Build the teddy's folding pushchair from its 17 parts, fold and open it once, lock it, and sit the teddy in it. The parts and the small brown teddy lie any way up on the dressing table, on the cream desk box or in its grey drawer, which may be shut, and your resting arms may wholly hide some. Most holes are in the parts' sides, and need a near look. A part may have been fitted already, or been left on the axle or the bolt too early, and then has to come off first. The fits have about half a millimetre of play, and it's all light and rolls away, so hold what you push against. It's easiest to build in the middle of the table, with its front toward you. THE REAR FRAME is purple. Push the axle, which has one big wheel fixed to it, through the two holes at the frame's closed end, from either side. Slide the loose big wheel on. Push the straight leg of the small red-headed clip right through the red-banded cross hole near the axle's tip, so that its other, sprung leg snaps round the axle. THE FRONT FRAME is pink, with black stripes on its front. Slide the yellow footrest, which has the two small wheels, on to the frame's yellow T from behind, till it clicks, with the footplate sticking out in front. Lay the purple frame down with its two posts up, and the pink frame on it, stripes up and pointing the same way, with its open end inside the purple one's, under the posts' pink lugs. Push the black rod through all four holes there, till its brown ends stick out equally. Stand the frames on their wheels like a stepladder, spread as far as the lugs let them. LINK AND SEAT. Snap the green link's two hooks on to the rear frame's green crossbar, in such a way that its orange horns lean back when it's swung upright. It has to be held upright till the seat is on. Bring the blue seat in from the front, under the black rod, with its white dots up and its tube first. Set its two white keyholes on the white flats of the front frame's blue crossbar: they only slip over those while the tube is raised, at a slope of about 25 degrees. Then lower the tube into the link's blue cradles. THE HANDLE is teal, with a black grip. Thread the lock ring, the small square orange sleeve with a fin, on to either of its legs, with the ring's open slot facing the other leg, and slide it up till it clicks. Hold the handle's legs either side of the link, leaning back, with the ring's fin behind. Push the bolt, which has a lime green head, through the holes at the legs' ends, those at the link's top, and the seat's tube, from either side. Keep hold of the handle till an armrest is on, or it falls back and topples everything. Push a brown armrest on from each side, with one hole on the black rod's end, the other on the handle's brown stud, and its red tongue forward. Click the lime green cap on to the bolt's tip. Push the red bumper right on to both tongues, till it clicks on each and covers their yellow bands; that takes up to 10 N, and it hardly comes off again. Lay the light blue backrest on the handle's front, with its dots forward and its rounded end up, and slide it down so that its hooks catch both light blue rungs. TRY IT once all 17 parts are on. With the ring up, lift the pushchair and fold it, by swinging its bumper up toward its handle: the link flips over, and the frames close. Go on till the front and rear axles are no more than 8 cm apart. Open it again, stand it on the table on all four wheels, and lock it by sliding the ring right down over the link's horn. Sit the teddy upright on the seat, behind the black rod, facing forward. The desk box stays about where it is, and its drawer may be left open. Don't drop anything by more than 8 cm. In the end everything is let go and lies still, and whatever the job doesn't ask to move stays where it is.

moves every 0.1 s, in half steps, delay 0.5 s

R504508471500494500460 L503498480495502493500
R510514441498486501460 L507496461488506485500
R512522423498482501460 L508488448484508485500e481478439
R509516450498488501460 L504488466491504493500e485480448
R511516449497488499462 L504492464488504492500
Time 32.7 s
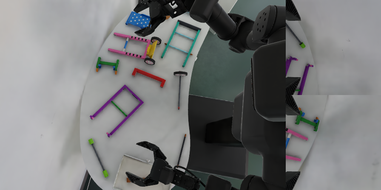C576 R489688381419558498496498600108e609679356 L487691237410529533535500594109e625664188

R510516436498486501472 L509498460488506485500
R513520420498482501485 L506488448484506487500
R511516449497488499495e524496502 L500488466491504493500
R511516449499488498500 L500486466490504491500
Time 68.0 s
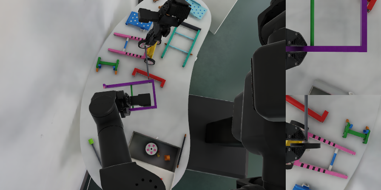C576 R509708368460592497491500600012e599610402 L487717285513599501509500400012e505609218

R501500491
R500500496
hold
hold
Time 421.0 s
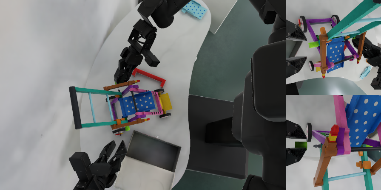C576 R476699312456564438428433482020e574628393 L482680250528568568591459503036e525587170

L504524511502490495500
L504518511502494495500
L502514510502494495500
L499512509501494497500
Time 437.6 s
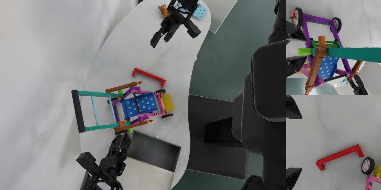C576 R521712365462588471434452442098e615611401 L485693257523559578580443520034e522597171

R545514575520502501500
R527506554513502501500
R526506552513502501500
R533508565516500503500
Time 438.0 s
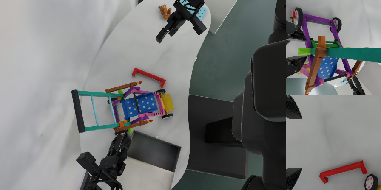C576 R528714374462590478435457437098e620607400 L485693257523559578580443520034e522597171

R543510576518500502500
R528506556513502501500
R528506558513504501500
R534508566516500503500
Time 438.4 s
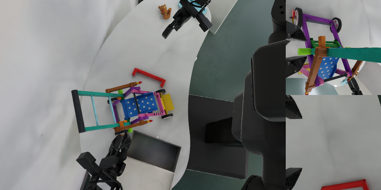C576 R535717383462591485436463433098e624604399 L485693257523559578580443520034e522597171

R545510575518500502500
R528504558513502501500
R530504557513502501500
R534506568517500504500
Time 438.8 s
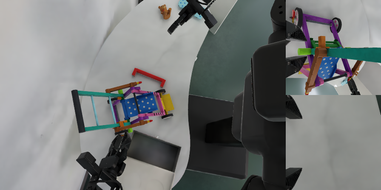C576 R542719392462592493437469429098e628601398 L485693257523559578580443520034e522597171

R549510578520500503500e506474493
R532504556513502501500e500480496
R533504554513500500500
R534504566518500502500
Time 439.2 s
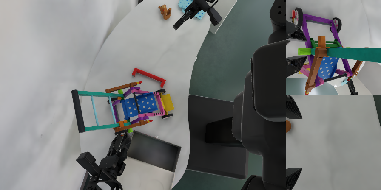C576 R549722401462593500438474425098e630598397 L485693257523559578580443520034e522597171

R549508578520500501500
R533504554513500501500
R532502556513500501500
R536504566516498503500
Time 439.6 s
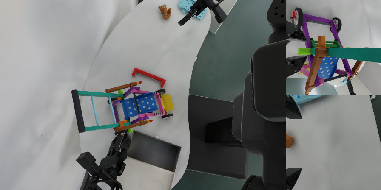C576 R557724410461592507440481423098e631596396 L485693257523559578580443520034e522597171

R545506575520500501500
R534502556515502501500
R525500544511500502500e493494503
R521500545511498502500e491496504
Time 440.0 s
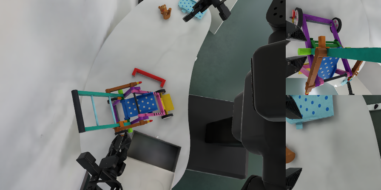C576 R564726419461591515441487420098e632595395 L485693257523559578580443520034e522597171

R525502544511498500500
R516498537509500501500
R512496532509500501500
R507494529507498502500
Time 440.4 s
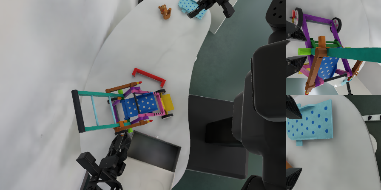C576 R571729428460589522441494419098e632595395 L485693257523559578580443520034e522597171

R509496529507500502500
R506494528508500503500
R507494525507498502500
R508494527507498502500
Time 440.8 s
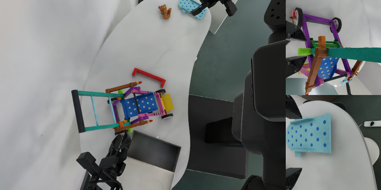C576 R575730433461588526442498419098e631595396 L485693257523559578580443520034e522597171

R502494523
R500494517
R497490514
R495490515
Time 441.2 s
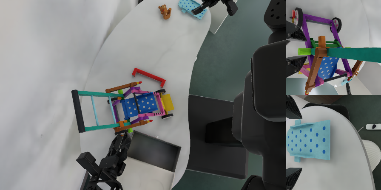C576 R577731436460587528442500418098e631596396 L485693257523559578580443520034e522597171

R495490515
R495490515
R496492512
R497494510
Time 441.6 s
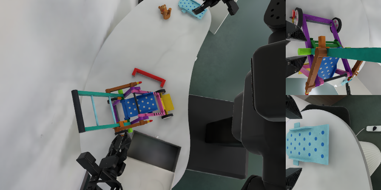C576 R578731437460587529443501418098e631596396 L485693257523559578580443520034e522597171

R498496505
R499498503
hold
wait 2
R497492503498502501500
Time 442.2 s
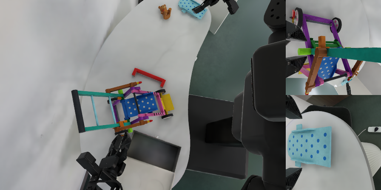C576 R578730439460586530443502418098e631596396 L485693257523559578580443520034e522597171

R493486505496504500500
R495490504
R496496501
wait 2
R493514505
R488526509
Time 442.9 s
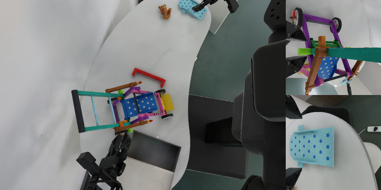C576 R578729439460587529442501419098e631595396 L485693257523559578580443520034e522597171

R487530505
R491526504
R493518503
R494516502
R494516502
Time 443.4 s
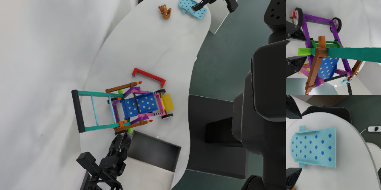C576 R577730441460587530441501419098e631596396 L485693257523559578580443520034e522597171

R494516502
R494514500
R497512499
R497510499
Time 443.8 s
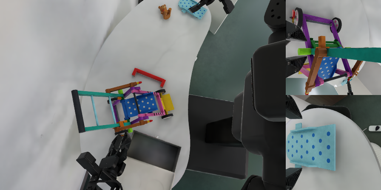C576 R575734442460587530442501419098e628600398 L485693257523559578580443520034e522597171

R500506500498500501460
R499504498498500501460
R502504499500500500460
R501504497500500500460
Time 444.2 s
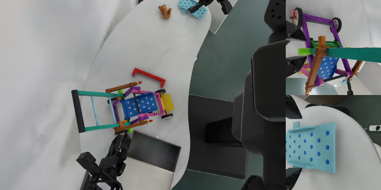C576 R573736442460587530442501419098e627602398 L485693257523559578580443520034e522597171

R501504497499500498460
R501504497499500498460
R501504497
R501502497
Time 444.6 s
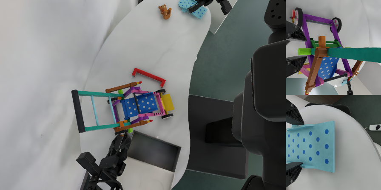C576 R573737443460587529442500419080e626603399 L485693257523559578580443520034e522597171

hold
hold
hold
hold
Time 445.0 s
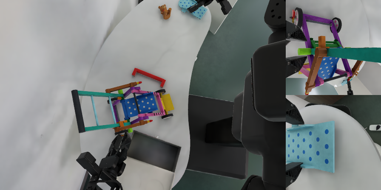C576 R573737443460587529442500419080e626603399 L485693257523559578580443520034e522597171

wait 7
R498466490498498501490 L510454505497508503483
R495428481498494501490 L519408510491516505483
R482426468500490504490 L510392515493518509488
R471448451498486507490 L507408512495514508500
R473464435493482505490 L509422507494512507500
R484474459497488503490 L505446507498510505500
R483474461497488503490 L506444511498510505500
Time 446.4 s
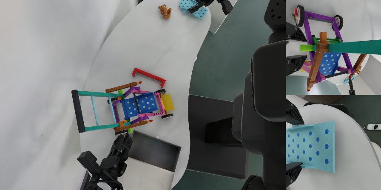C576 R574734440460588527443500418080e628600398 L487689257526560576580443518026e523594171

R480472448495484504490e499470492 L511438507493512505500
R477466438496482506490e498466490 L511422511494514507500
R486478458499488503490 L505444509496508506500e512476504
R486478456497488503490 L511448511494510507500
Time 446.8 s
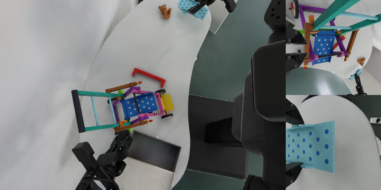C576 R569724430455587521451496413080e632592394 L490670259530565570584448512019e527582172

R480470446495484504490 L518440513492516507500
R478466436495482504490 L520428518491522510500
R483476460497488503490 L512452510494514507500
R484476457497488503490 L515466511494514507500
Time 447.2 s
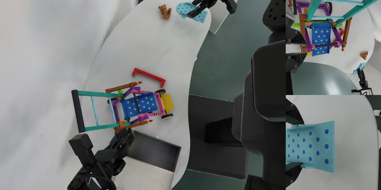C576 R566720420451586514460492409080e633588393 L492660260534568565586449508019e529575174

R480472446498484505490 L525472514490518508500
R475466435496482506490 L529464521489522511500
R484476459497488503490e492480495 L520476514494514507500
R484476459497488503490e490478495 L520486514493514505500
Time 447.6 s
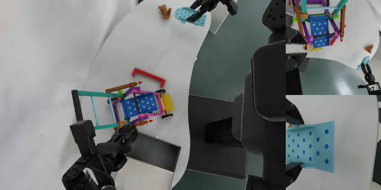C576 R563715410449586506469488406080e634584391 L496649262538573557588453501019e531569178

R483474444495484504490 L527494515489520506500
R477468434495480504490 L533492520488524509500
R484476459497488503490 L522494513494514507500
R482476458497488503490 L522496513494514507500
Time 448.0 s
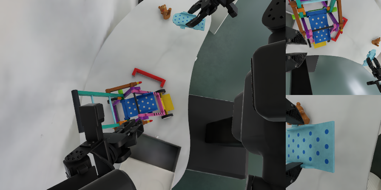C576 R559710399446584499479485403080e635581390 L500644265541577548590457493019e532563183

R480472446497484503490 L525498516490518508500
R475466433496480506490 L533496520488524509500
R484476457498488505490 L522496513493516505500
R484476459497488503490e490486497 L519498512493516505500
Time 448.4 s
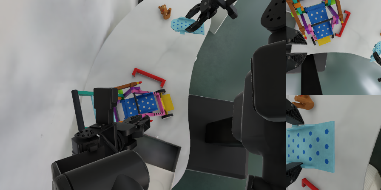C576 R556706389445583490489481402080e634578389 L506642268543582538590459485019e532559189

R480472446497484503490e488484496 L522500513490518508500
R477468434495480504490 L530498518490522508500
R486478456497488503490 L519498512493516505500
R484476459498488505490 L517498511493516505500
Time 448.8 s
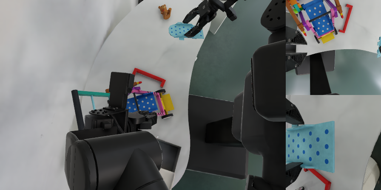C576 R552701378445581482500478402080e634576388 L511642270544586527589462476019e533556194

R481472445495484504490 L519498512490520508500
R476466432495480504490 L523498515488522509500
R481476456498486505490 L517498511494514507500e499496520
R480476454496488506490 L514498510494516507500e497500516
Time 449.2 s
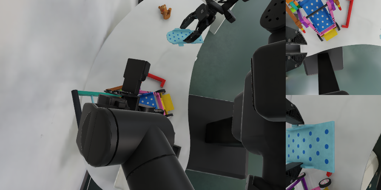C576 R549697368445580474510475404080e632574387 L515642273543589517588464468019e534553200

R479472444495484504490 L519500512491520505500
R476466430493480505490e481498507 L525500514489522506500
R482476453498486505490e482496504 L516500509493514505500
R486478452497488503490 L507498506497506503500
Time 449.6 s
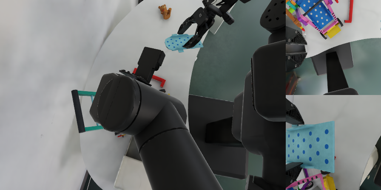C576 R546692358447578467520473406080e631574388 L519642275540591505585465460019e535550207

R482474441495484504490 Le490510495
R476468430494480507490 Le486512490
R485478454497486503490
R485476454497488503490
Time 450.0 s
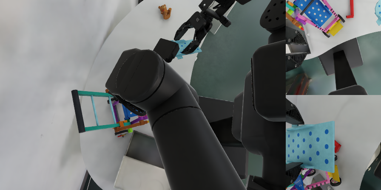C576 R542687347448575459530471409080e629575389 L523642276537593495580466451019e535550211

R481472443495484504490
R478468429494480507490
R484478453496486506490 Le488510492
R484476453497488503490 Le488512492
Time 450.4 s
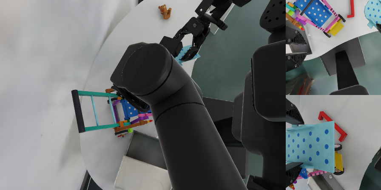C576 R538683335451572451541469414080e626578391 L523642277536593494580466451019e534551212

R483474442497484503490
R476466432494480507490
R484476457496488506490e471530515
R480476458496488506490e470540516
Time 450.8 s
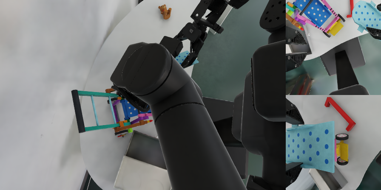C576 R535678326455570445549467419080e623582394 L523642277535593494580466451019e533551211

R481474445495484504490
R475466433493482505490 Le488510492
R479474455496488506490 Le488512492
R476468453494488507490
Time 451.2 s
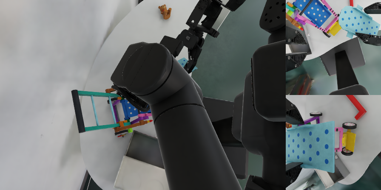C576 R532674315459567438558466426080e617591399 L523642277536593494580466450019e532552211

R477470445496486506490
R472458431490484508490
R480468452492488507490
R482476464495490504490
